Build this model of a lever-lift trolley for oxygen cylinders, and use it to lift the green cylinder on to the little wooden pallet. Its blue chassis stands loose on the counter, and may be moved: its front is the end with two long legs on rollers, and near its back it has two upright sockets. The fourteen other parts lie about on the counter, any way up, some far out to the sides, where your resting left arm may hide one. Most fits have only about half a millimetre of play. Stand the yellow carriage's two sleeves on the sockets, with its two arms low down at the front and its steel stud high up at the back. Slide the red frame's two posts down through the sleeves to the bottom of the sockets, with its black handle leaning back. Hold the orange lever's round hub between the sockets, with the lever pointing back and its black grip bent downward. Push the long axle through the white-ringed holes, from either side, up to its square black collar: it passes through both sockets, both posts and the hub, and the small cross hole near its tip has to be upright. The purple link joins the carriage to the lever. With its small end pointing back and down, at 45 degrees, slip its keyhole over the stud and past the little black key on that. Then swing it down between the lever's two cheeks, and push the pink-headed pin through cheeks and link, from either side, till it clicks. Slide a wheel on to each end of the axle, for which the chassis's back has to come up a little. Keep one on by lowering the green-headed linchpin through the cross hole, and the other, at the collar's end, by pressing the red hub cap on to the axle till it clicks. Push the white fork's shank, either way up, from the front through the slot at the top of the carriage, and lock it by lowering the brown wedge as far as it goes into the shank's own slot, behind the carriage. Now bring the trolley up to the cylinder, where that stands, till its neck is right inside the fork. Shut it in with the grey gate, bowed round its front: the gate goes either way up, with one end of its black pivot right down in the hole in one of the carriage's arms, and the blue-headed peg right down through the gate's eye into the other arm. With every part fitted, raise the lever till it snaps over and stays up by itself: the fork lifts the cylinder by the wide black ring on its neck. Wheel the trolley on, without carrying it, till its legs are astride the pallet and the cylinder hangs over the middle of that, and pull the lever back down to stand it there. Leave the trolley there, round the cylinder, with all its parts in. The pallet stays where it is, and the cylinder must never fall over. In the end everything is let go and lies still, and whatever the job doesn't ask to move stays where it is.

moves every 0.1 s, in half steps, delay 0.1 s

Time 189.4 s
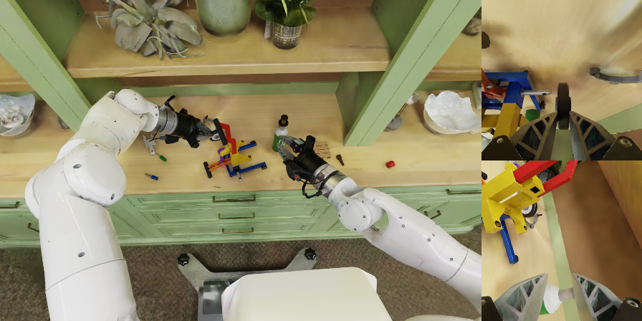C560 R527668362443523579521411541027e623633247 L474687381566570526464499593011e434598291

R471492497472508519500 L530528506
R471486499472510519500 L513512499
R472490498471510517500
R469486495473508518500
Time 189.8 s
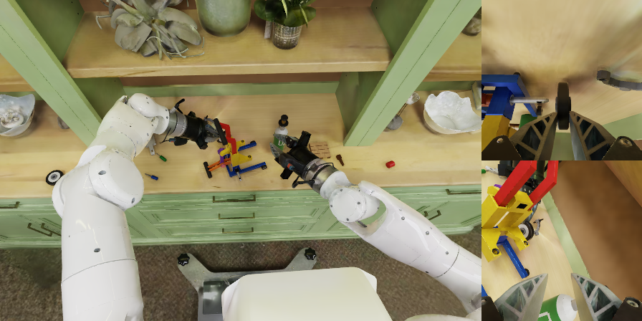C560 R521666362446533578539428558027e619638250 L479691383566570526464500593012e438605293

R472488498473510518500 L502502497
R472488498472510519500
R471486497470508518500
R472486498471508517500
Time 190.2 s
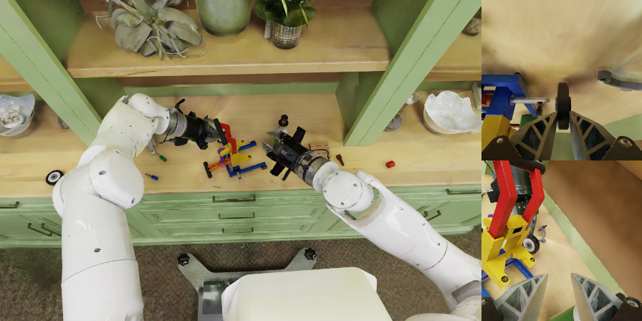C560 R515664361447543573553449568027e613644255 L479691383566570525464500593012e438605293

R472482498473510518500
R475486497470510518500
R476484500470508518500
R477482501470508518500
